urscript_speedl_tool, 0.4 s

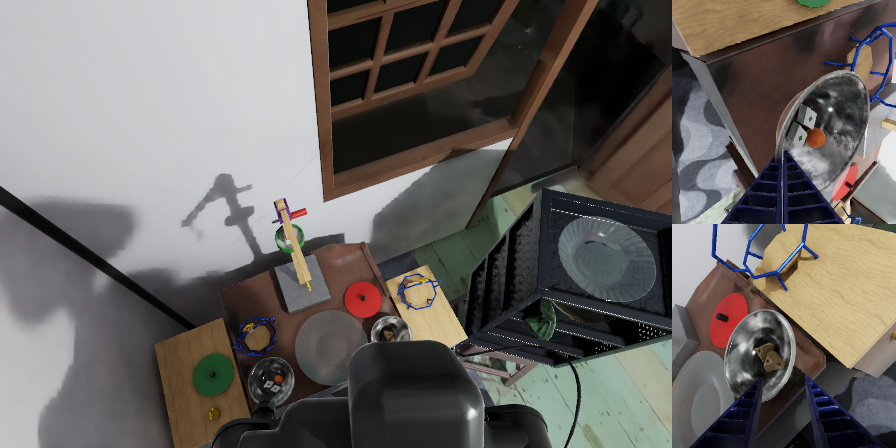R 218 1252 195, -17 63 76, 79 55 -27, 39. L -201 1242 64, -8 82 57, -11 -57 81, 4. Camera 1342, -1 89 46, 100 1 0

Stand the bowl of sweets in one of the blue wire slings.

speedl(in_tool([-0.003, 0.012, -0.003, 0.01, 0.05, 0.12]), a=5) # right
rq_move(155) # right
speedl(in_tool([0.000, 0.000, 0.000, 0.00, 0.00, 0.00]), a=5) # left
rq_move(255) # left
